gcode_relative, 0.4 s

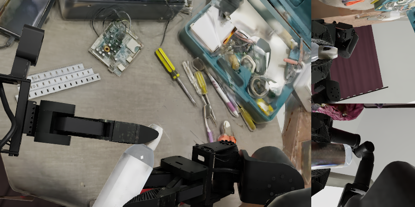R 150 38 229, -15 96 22, -42 -26 87, 47. L 236 -17 253, -17 -98 9, -19 12 97, 26. Camera 149 213 733, 25 -44 -86, -11 -90 43

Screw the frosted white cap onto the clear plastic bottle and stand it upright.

T1 G91 G1 X-2.6 Y-0.4 Z3.6 A7.5 B-4.6 C1.8 S2.9
T2 G91 G1 X0.5 Y1.0 Z5.8 A-8.0 B3.0 C-2.4 S0.0
